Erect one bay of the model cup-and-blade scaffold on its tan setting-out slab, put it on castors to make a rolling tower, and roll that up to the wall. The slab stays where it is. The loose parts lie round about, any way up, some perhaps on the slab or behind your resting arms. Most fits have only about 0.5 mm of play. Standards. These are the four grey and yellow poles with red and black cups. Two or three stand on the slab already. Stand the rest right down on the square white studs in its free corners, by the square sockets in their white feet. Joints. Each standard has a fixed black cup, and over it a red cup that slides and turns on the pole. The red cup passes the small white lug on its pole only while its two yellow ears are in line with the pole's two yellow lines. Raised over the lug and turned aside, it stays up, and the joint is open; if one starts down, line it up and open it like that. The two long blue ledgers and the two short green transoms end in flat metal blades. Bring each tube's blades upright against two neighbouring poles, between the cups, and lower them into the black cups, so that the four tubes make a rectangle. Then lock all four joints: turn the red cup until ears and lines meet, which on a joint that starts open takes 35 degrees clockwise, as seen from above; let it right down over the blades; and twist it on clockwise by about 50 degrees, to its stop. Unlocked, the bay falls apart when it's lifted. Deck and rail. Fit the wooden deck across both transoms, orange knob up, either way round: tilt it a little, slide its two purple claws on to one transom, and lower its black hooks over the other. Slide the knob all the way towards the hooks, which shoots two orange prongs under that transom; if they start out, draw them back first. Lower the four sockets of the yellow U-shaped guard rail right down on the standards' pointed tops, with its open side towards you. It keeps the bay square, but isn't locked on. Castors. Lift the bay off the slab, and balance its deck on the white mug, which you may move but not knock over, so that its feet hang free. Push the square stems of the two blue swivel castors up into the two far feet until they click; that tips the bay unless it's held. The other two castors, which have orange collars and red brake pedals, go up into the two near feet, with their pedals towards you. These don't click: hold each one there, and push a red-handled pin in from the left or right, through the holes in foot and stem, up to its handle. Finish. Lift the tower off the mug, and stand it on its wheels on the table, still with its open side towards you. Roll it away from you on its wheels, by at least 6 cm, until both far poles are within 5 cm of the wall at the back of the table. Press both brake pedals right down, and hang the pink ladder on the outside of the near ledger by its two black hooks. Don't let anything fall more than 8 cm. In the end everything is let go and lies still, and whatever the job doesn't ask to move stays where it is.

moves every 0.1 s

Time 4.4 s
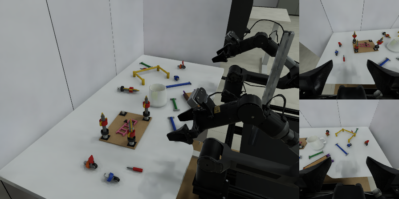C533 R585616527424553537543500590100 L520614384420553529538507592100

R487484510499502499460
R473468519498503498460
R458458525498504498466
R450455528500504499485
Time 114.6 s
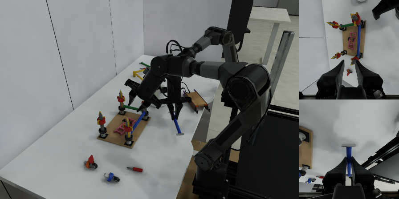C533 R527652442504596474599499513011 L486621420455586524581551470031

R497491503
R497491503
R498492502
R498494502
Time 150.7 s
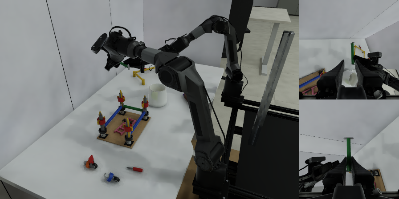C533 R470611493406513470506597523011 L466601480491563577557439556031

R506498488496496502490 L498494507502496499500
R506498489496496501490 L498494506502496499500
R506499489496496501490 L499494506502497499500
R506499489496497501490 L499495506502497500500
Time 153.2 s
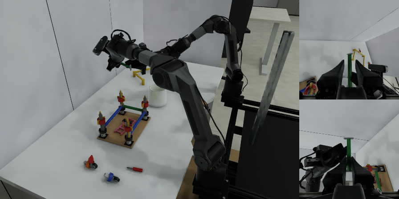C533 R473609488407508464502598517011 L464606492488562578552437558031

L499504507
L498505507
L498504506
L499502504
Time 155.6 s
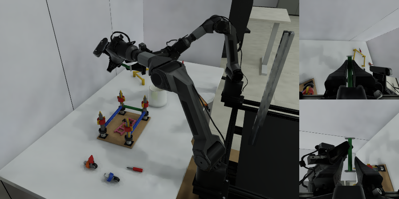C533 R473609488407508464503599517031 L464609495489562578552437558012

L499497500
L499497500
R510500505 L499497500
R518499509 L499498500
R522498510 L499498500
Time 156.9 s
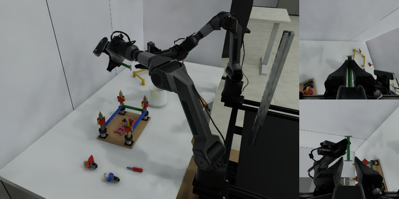C533 R483609492407509464502598517031 L464608495488562578552437558012

R509497505
R506497504
R504497503
R502497502
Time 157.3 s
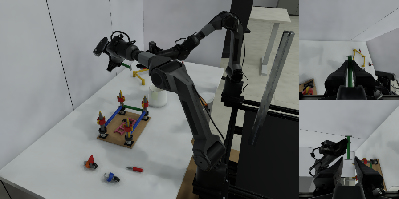C533 R485609492407509464502598517031 L464608495488562578552437558012

R502497502
R502498502
R502497502
R501498502
R500499502
hold
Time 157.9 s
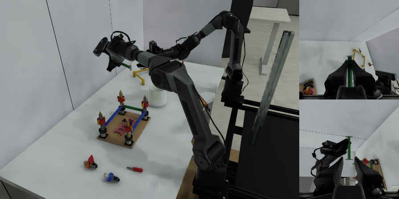C533 R485608493407508464502599517031 L464608495488562578552437558012

hold
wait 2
R502500485499499497500 L498501485499499500490
R504500470498497495500 L497501470498497500490
R505501458498496493500 L496503459497496499490
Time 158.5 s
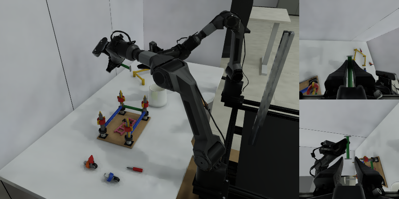C533 R486609488408511462505599516031 L463607489487563577552438559012

R503500468498497495500 L497504470498496499490
R502498469498498495500 L498505471498496499490
R502498466497498494500 L499507467497496498490
R503498459497497493500 L499507460496496498490
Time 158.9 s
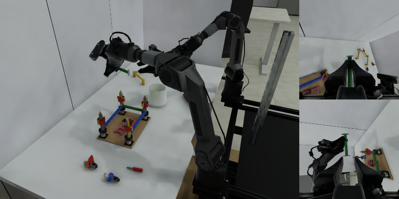C533 R488609478410515459509598515031 L462607479483564575549440563012

R502498470498498495500 L500505472497497498490
R502499469498498495540 L501506471497498498490
R503500465498498494540 L502508467497498498490
R504500458498497493540 L502509459496497498490
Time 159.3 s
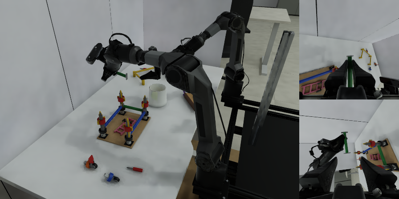C533 R489607465413518455514598512072 L460607466478566572546442567012

R502503469499497494534 L502508470497498497490
R502505468499497494521 L503507471497498497490
R502506464499497493507 L504508467496498497490
R504506456499496492500 L504509460496497497490
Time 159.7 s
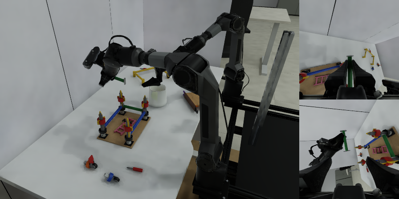C533 R490607455415522451519598510099 L459607455474568569543445571012

R503506467500497494500 L504508471497498497490
R503508468500497494500 L503509471497499497490
R503510463499497493500 L504509467496498496490
R504511457499496492500 L504509460496498496490
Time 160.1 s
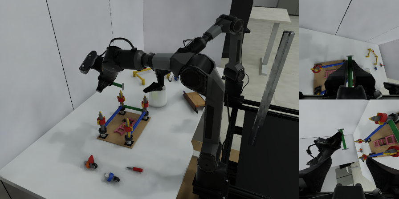C533 R492608444418525448525597509099 L458607443471570565540447575012

R504510467500497494500 L504508471497498496490
R504516470500497494500 L504508471497499497490
R503522468500497494500 L504509467496498496490
R504526462499496493500 L504509460496498496490
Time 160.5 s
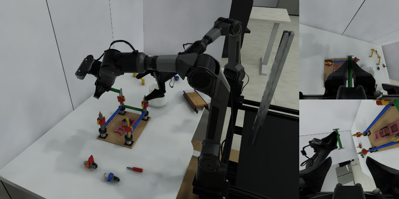C533 R493612434422529445530595507099 L457607432469572562537449578012

R504521471500497495500 L504508471497498496490
R504525473500497495500 L505514472497499497490
R503529473500497496500 L504520470497499497490
R503534469499496495500 L504524465496498496490
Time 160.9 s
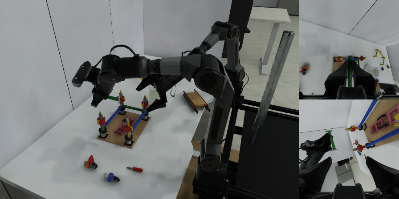C533 R494620426425533443535593508099 L456609421466574558534452581012

R504536466499496495500 L504533474498498496490
R504535466498497495500 L504541484499499496490
R504534466498497496500 L503547491
R503523476498498498500 L502549496
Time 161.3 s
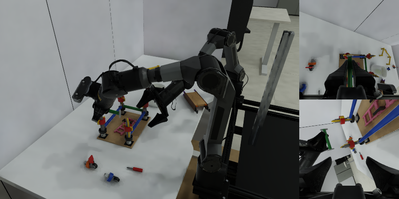C533 R495632417429536440540591508099 L457620414466576556533454582012

R502512486 L501552499
R501503492 L501551502
R501499494 L502539502
R501500494 L503533503
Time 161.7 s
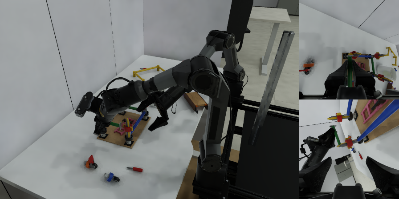C533 R495633415429536440540592507099 L456632414466576556533454583012

R501501496 L503530503501500497490
R501502497 L504530503501500497490
R501502499 L505529503501500496490
L506522503501501496490
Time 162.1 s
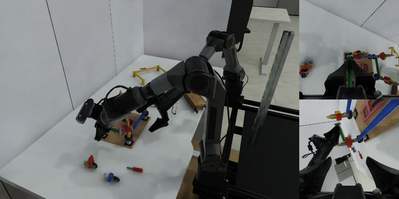C533 R495634414429536439540591507099 L456639414465575556532454583012

L506519504501501496490
L506518505501501496490
L507519505501500496490
L507519505501500496490
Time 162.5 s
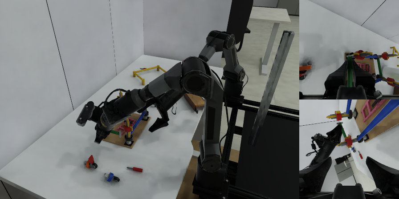C533 R495634414429535439540592507099 L455641414464575556533454583012

L508519505501501496490
L508519505501501496490
L508517505501501496490
L507514505501501495490
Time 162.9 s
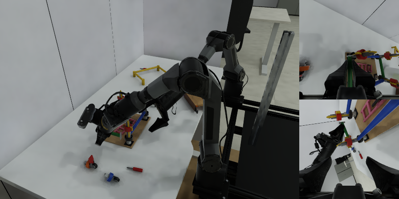C533 R495634414429535439540592507099 L455644414464575556533454583012

L507512504501501495490
L508510504501501495490
L507509504501500496490
L507509504501500496490
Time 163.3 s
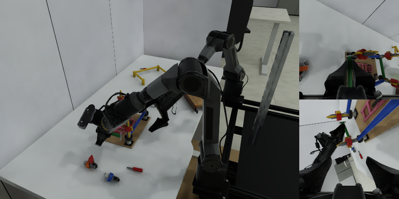C533 R495634414429535439540592507099 L456645415465575556533454582012

L506508503501500496490
L505506502
L502503501
hold
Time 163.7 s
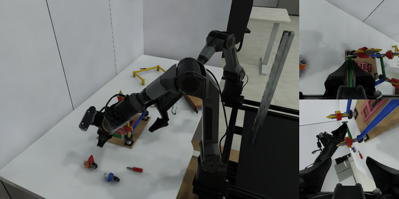C533 R495634414429535439540592507099 L457646415467576556531453582012

hold
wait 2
L502499504500500501490
L504499506501499502490
L504499506
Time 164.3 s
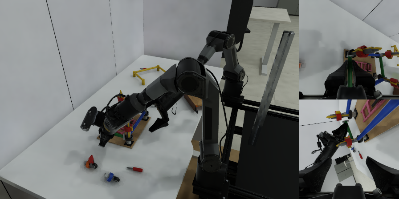C533 R495634414429536439540592507099 L458647417468576557530451582012

L502497505
L500494505
L501494507
L503495507
